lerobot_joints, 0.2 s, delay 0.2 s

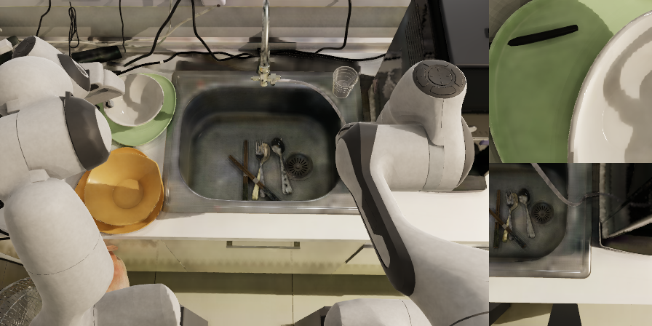R joints -1 -43 1 -156 -1 116 44, 328 -252 551, 5 -2 -100, 2 -100 3, 78. L joints 15 34 4 -110 -30 136 78, 578 419 281, 3 -32 -95, 16 -93 32, 31. Camera -27 3 1343, 38 2 -92, 2 -100 -1
{"right_j1.pos": -0.8, "right_j2.pos": -43.3, "right_j3.pos": 0.9, "right_j4.pos": -156.3, "right_j5.pos": -0.8, "right_j6.pos": 115.8, "right_j7.pos": 44.2, "right_grip.pos": 100, "left_j1.pos": 15.2, "left_j2.pos": 34.0, "left_j3.pos": 4.5, "left_j4.pos": -110.4, "left_j5.pos": -30.1, "left_j6.pos": 135.8, "left_j7.pos": 77.8, "left_grip.pos": 40}

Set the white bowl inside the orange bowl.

{"right_j1.pos": -0.8, "right_j2.pos": -43.3, "right_j3.pos": 0.9, "right_j4.pos": -156.3, "right_j5.pos": -0.8, "right_j6.pos": 115.8, "right_j7.pos": 44.2, "right_grip.pos": 100, "left_j1.pos": 15.5, "left_j2.pos": 35.5, "left_j3.pos": 4.3, "left_j4.pos": -108.5, "left_j5.pos": -33.0, "left_j6.pos": 135.5, "left_j7.pos": 79.4, "left_grip.pos": 41}
